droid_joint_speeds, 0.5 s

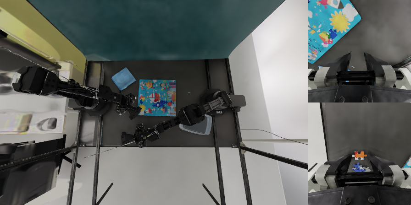R joints 24 61 -54 0 78 13, -240 100 13, -4 10 -99, 98 19 -2, 41. L joints -7 -7 40 0 58 34, -34 189 84, -1 1 -100, -75 66 1, 35. Camera -156 -10 807, 20 2 -98, 0 -100 -2

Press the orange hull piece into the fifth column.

[0.00, -0.06, -0.11, 0.00, 0.16, 0.00, 0.53, 0.00, 0.00, 0.00, 0.00, 0.00, 0.00, 0.44]
